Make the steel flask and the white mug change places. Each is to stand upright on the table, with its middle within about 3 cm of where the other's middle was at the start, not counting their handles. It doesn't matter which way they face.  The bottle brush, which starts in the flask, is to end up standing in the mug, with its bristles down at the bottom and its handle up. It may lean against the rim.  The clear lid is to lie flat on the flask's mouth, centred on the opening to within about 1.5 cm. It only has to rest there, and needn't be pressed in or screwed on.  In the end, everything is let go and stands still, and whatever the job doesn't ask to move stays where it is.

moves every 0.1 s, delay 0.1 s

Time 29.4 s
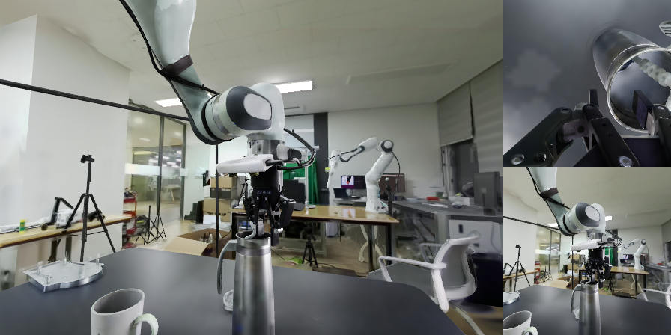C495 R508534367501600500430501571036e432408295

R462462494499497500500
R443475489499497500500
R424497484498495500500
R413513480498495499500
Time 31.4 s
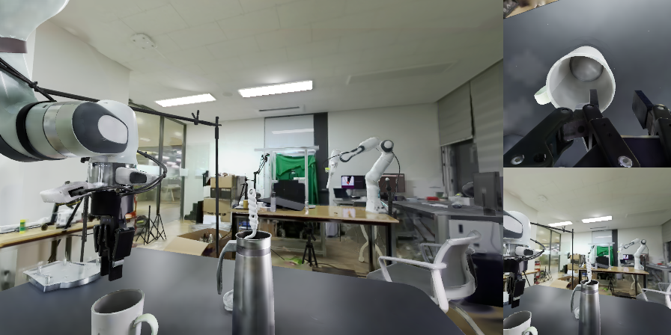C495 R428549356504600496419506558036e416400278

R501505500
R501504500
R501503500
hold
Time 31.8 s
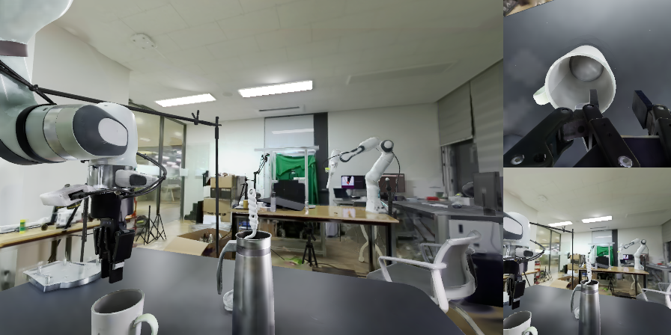C495 R428550356505600496419506558036e416401279

hold
hold
hold
hold
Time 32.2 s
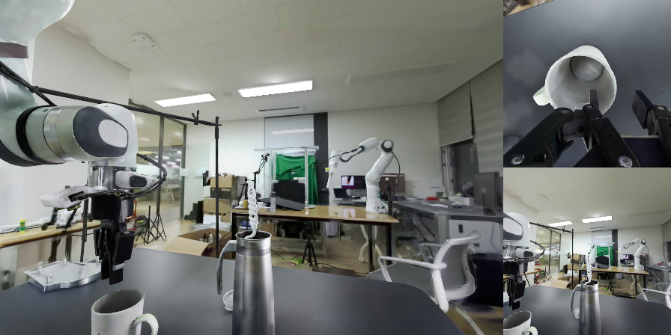C495 R428550356505600496419506558036e416401280

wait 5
R500511502
R499523505
R499534504
R500542502499499500500
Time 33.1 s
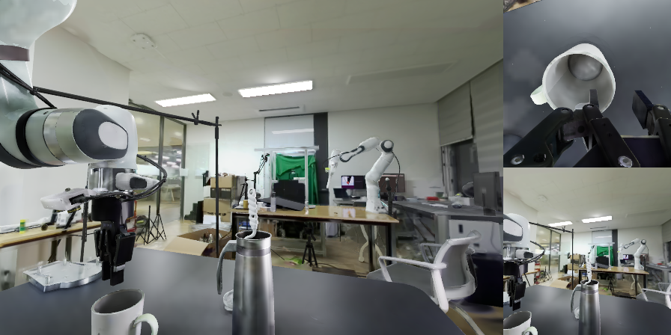C495 R428552357505600497419506558036e416401282

R500538501
R501532501
R502521502499500500464
R502514503500500500464
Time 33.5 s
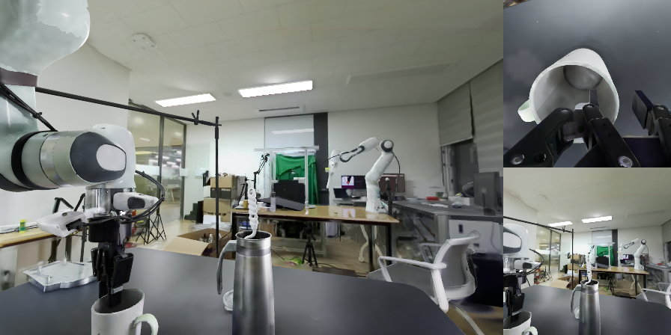C495 R427562357505600497418506557035e416404292

R502508503500500500467
R501504503500500500476
R501503502499500500485
R501503501499500500490
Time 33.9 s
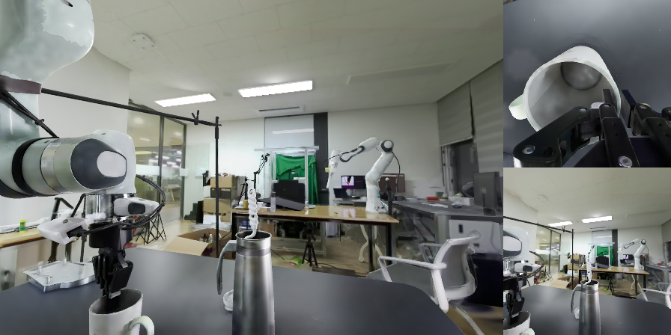C495 R428564357505600497418505558010e416405295

R503494501499500500490
R506485501499500500490
R526480497
R545476494
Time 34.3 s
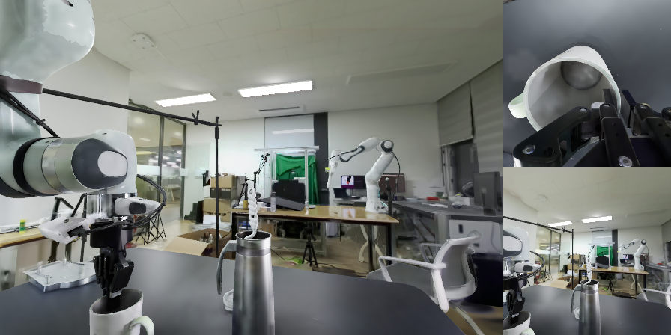C495 R428564357505600497419506558010e417405294

R569475489
R586476485
R594480483
R594483482
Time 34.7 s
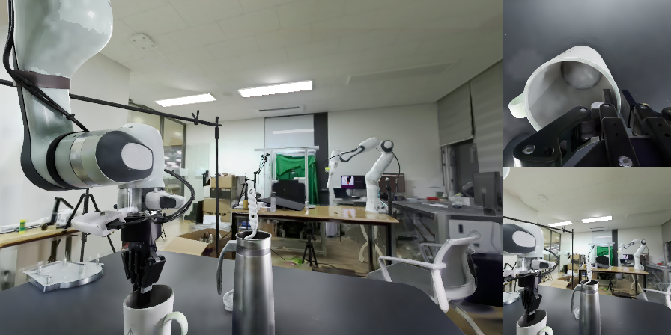C495 R448560355505600497420506559010e422404292

R592486484
R590490486
R590495488
R591499489
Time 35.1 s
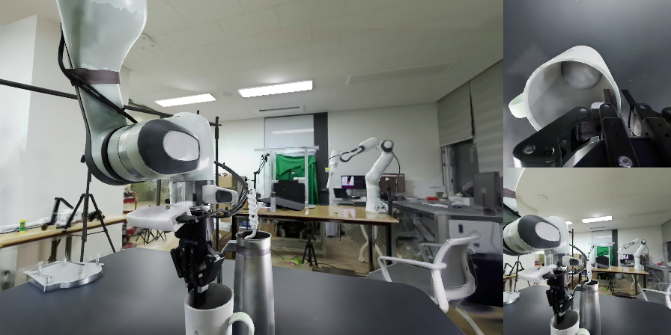C495 R476557349506600497420507559010e429405290

R590502490
R589504491
R574505494
R559507497
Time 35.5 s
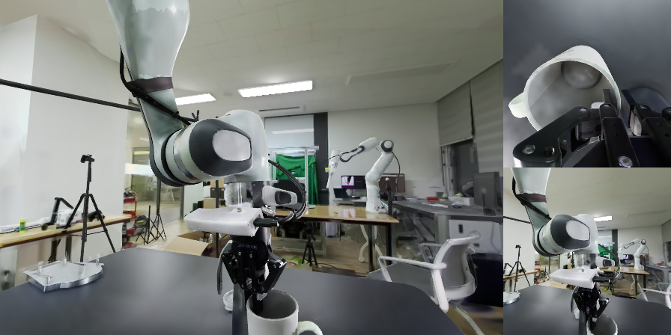C495 R503558344506600497420507559010e438409294

R535504502500498502490
R516501505500498502490
R504498507500498502490
R499495507501497502490
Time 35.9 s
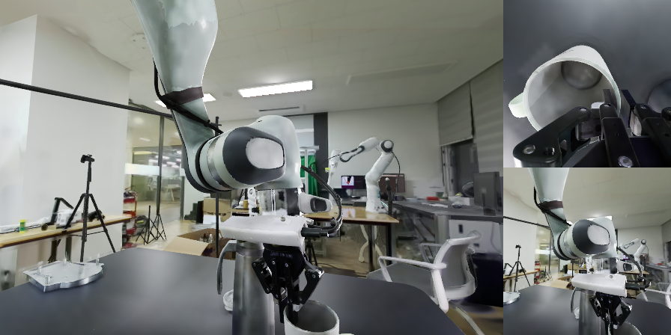C495 R515561342506600495420508559010e444413298

R498493506501498502490
R499493505
R499493504
R499494503
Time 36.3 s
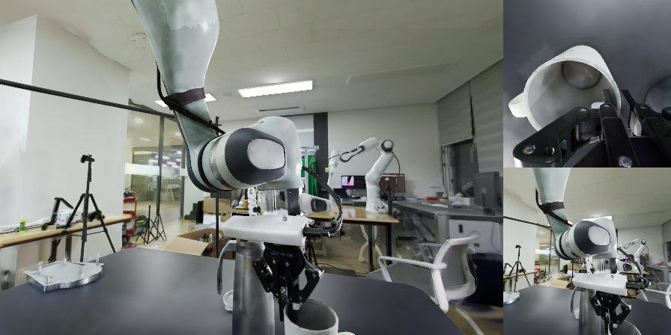C495 R515561343505600496419507558010e444413299

R498496501
R498497500
R498497498
R499497498
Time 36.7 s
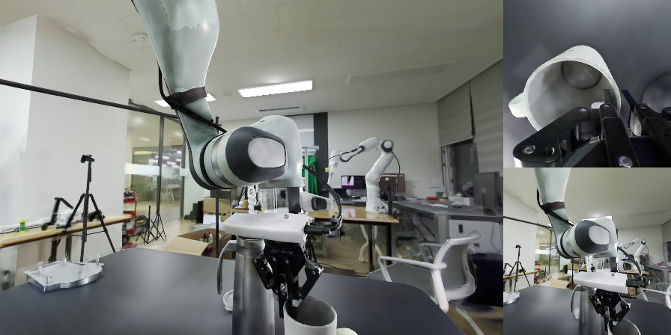C495 R515560344504600496418506558010e444413299

R499498497
R499498497
R499499497
R498500498
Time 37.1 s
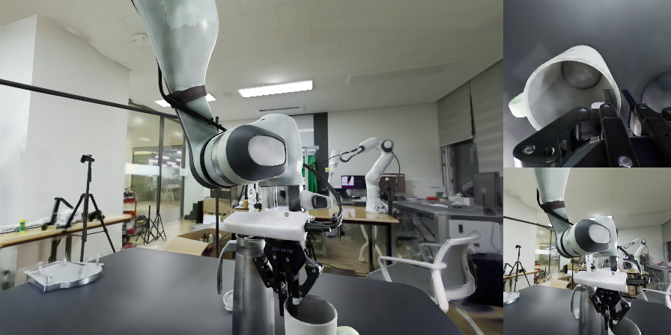C495 R515559344504600496419506558010e444413298

R498501498
R498501499
hold
hold
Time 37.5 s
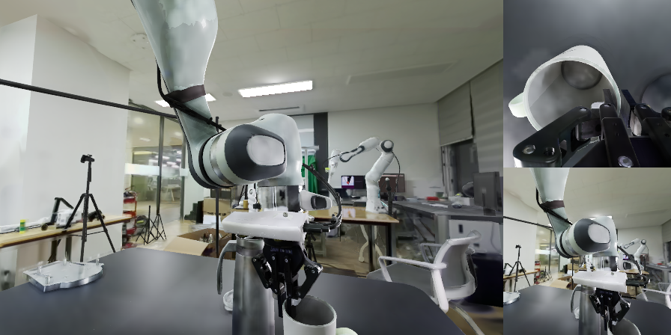C495 R514559344504600496419506558010e444413298

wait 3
R503505503
R505510506
R505513506
R505516506
R505517506
R505517507
R505515507
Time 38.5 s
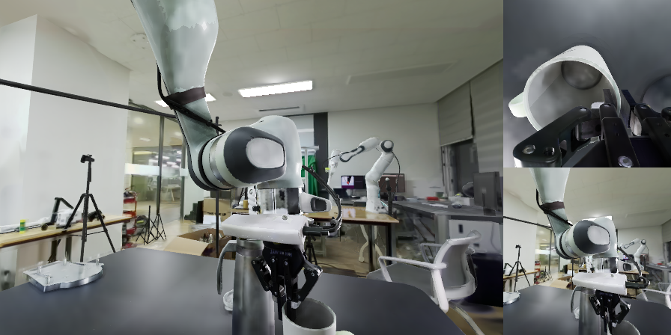C495 R514561343504600496419506558010e444413299

R505513508
R505512508501499500526
R506511508501499500526
R506510508501499500525
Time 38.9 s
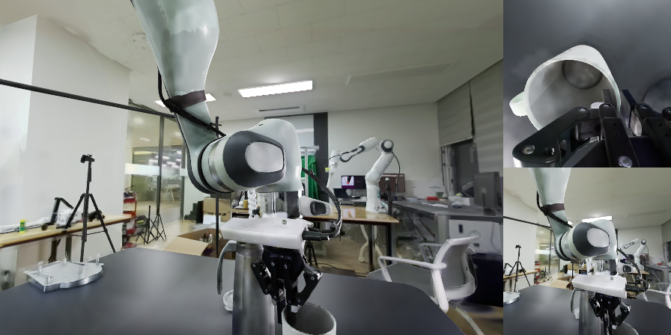C495 R514562344504600496419506558015e445414299

R504510506500500500517
R503495505500500500511
R503479504
R502453505499508499500
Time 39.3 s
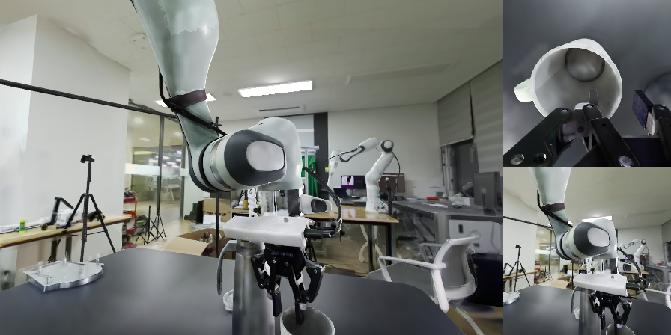C495 R515561345505600497418506557037e444413299

R500430505498516499500
R497414510497527498500
R494408515496534497500
R492411522495540496500
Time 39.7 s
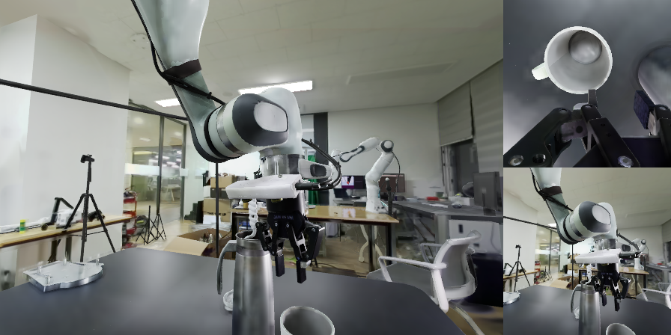C495 R517542349506600497428507569038e438408292

R493416527494543495500
R492424535494546494500
R492430541493547493500
R488439549492547493500
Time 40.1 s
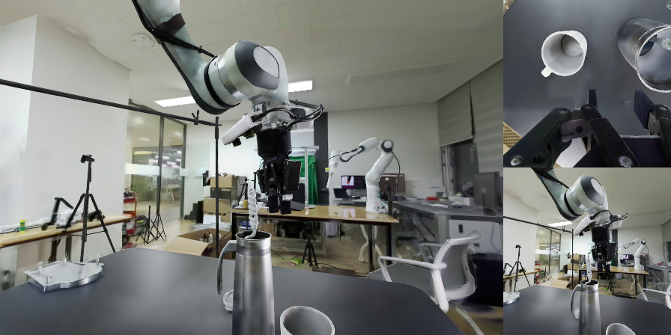C495 R513514359507600493463509592038e430403284

R484445556492546493500
R477462563492542493500
R473477568492538493500
R475499558492529495500
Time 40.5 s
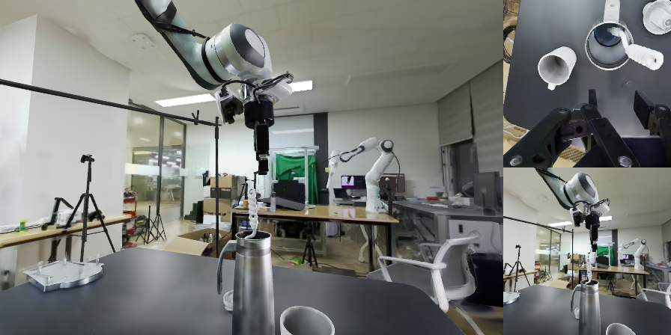C495 R504494374506599487504512599038e429404289

R479514548493522496500
R491520530494515498500
R499518517495510499500
R504513508496507500500
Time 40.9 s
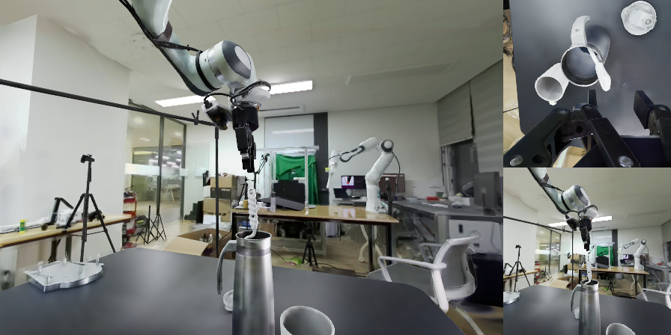C495 R497494387507598483523515596038e429408298

R504509505497505500500
R503508503497505500500
R503508503497505500500
R503509503498504500500
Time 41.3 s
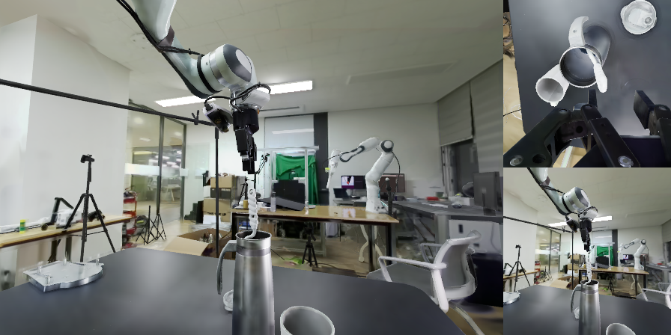C495 R497494388507598481526517595038e429409300

R503508503
R501505502
hold
R498498501
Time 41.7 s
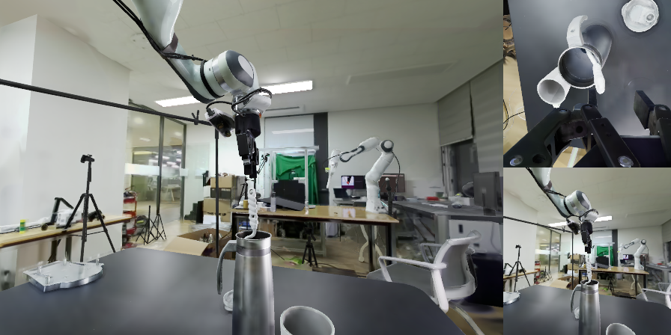C495 R498497388506598479528518594038e430411302

R498497500
R498498499
R499499498
R499499498
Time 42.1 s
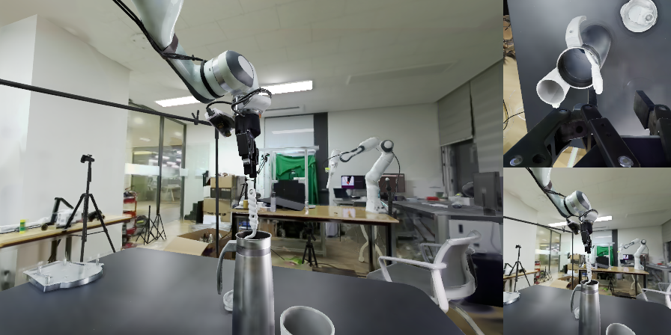C495 R498496389506598479528518594038e430411303

R499499498
R498499498
R498499498
R498499498
R499499498
R499500498
R499500498
R499501498
R499501498
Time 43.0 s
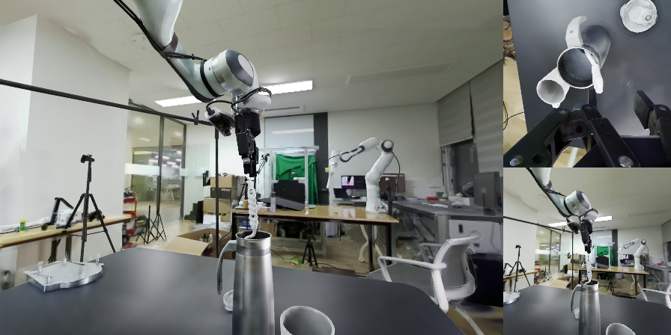C495 R498496389506598479528518594038e430411302

hold
hold
hold
hold
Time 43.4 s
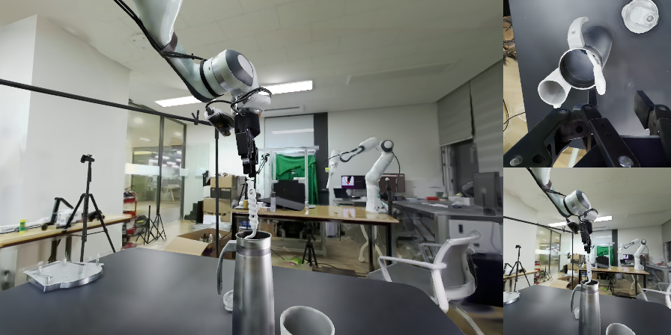C495 R498496388506598479528518594038e430410302

hold
R502513496
R504526491
R506537487501499500500
R508542484
R507537486
